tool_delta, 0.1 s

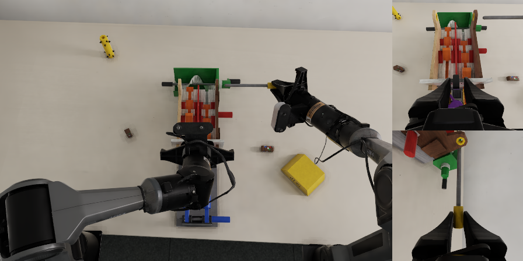R 206 702 410, -49 43 76, 0 -87 50, 15. L 0 699 252, 2 76 65, 100 -1 -1, 22. Camera 840, -1 93 38, 100 1 0

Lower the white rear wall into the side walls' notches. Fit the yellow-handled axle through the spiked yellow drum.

R500500500500500500485 L500500500500500500501
